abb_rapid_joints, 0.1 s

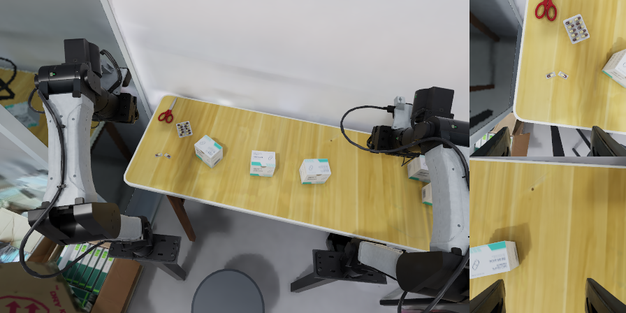R joints -7 69 79 -70 -3 -2, 278 -333 258, 49 0 -87, -5 -100 -3, 57. L joints 14 77 97 -84 6 12, 271 355 301, 44 -1 -90, 0 -100 2, 56. Camera -156 41 862, 51 2 -86, 9 -100 2
T_ROB_R: MoveAbsJ [-6.7,69.5,79.0,-70.0,-3.2,-2.5], vmax, fine, tool0;
T_ROB_R: g_MoveTo 57.4;
T_ROB_L: MoveAbsJ [13.6,77.1,96.8,-84.3,6.5,11.5], vmax, fine, tool0;
T_ROB_L: g_MoveTo 55.8;

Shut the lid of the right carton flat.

T_ROB_R: MoveAbsJ [-12.0,76.9,98.1,-83.9,-6.8,-10.8], vmax, fine, tool0;
T_ROB_R: g_MoveTo 56.7;
T_ROB_L: g_MoveTo 56.4;
